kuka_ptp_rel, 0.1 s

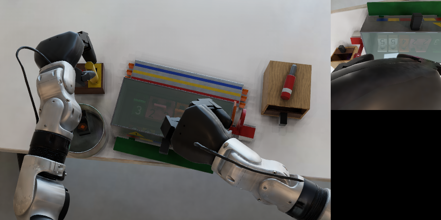R joints -40 -46 49 -27 -68 -4 30, 288 -28 150, 36 -11 -93, 21 98 -3, 35, tips -30 59 135, -30 99 127, -56 38 53. L joints -48 32 -22 32 32 27 -25, 408 184 100, 3 -51 -86, 100 7 0, 14, tips 28 72 126, 29 94 123, 58 42 50. Camera 44 21 1020, 30 2 -95, 5 -100 0

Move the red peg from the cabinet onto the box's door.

R: PTP_REL {A1 -0.77, A2 -2.88, A3 -1.61, A4 2.52, A5 3.12, A6 -2.68, A7 -2.63}
R: GRIP(42.5)
L: GRIP(0.0)
